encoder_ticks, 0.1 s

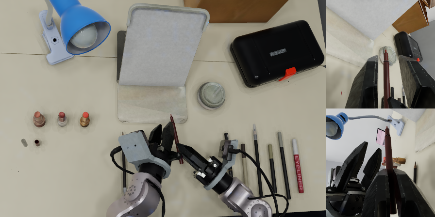R joints -10 -11 -6 0 86 49 10, 299 -25 87, 65 76 -1, 16 -14 -98, 7. L joints -18 8 -19 -23 -72 20 41, 336 18 114, 89 -33 -31, 4 -61 79, 24. Camera 142 206 874, 29 -23 -93, -2 -97 23
1934,1926,1981,2047,3026,2608,2158,7,1842,2134,1830,1782,1228,2278,2514,24

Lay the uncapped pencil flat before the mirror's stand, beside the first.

1934,1926,1981,2047,3026,2608,2158,0,1836,2109,1808,1831,1268,2253,2486,24
